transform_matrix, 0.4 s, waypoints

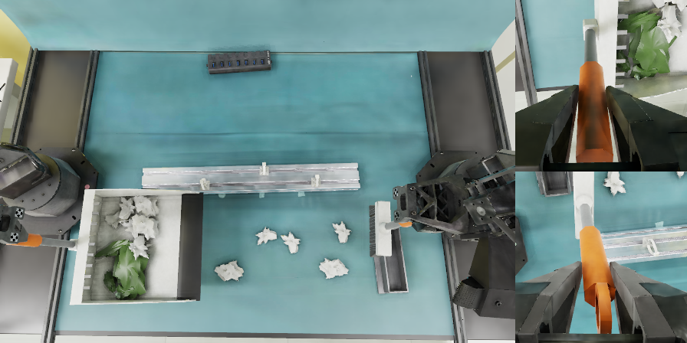R -90 -251 289, 1 9 -100, 6 99 9, 19. L -124 354 286, -2 -17 -99, 3 -98 17, 18. Camera -167 -14 786, 27 1 -96, 1 -100 -1
right matrix: -0.998 0.058 0.013 -0.090 0.059 0.995 0.086 -0.251 -0.008 0.087 -0.996 0.289; gripper: 0.019
left matrix: 0.999 0.030 -0.015 -0.124 0.027 -0.985 -0.172 0.354 -0.020 0.171 -0.985 0.286; gripper: 0.018

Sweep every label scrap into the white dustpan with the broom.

right matrix: -0.998 0.058 0.012 -0.090 0.059 0.994 0.088 -0.251 -0.007 0.088 -0.996 0.289; gripper: 0.000
left matrix: 1.000 0.026 0.008 -0.134 0.027 -0.995 -0.096 0.355 0.006 0.096 -0.995 0.239; gripper: 0.000
